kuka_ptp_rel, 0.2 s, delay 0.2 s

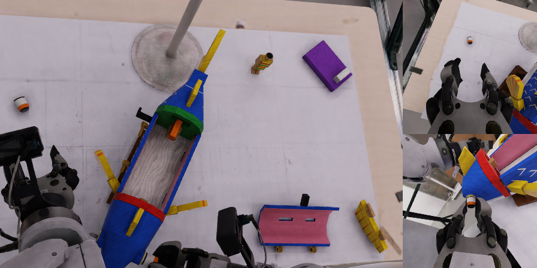R joints -90 -56 27 -86 -44 -24 -13, 149 66 116, 30 94 -18, 63 -34 -70, 18. L joints 88 -49 -33 -104 16 55 21, 318 238 99, 75 16 -64, 26 -96 7, 43. Camera 147 199 852, 26 -28 -92, -8 -96 27

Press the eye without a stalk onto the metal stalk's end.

R: GRIP(0.0)
L: PTP_REL {A1 -1.62, A2 -4.48, A3 -3.92, A4 4.27, A5 6.03, A6 -0.07, A7 -7.81}
L: GRIP(43.6)
